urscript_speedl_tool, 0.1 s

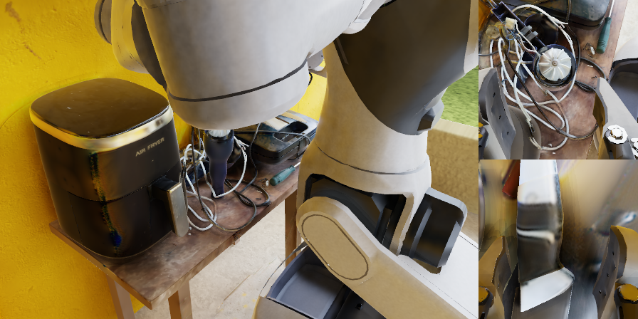R 56 500 1177, -66 73 16, 24 0 97, 58. L -71 243 746, 28 53 80, 94 1 -34, 56. Camera 619, 0 52 85, 100 0 0

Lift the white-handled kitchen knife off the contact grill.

speedl(in_tool([0.009, 0.003, -0.006, 0.00, 0.00, 0.00]), a=5) # right
rq_move(175) # right
speedl(in_tool([0.000, 0.000, 0.000, 0.00, 0.00, 0.00]), a=5) # left
rq_move(144) # left
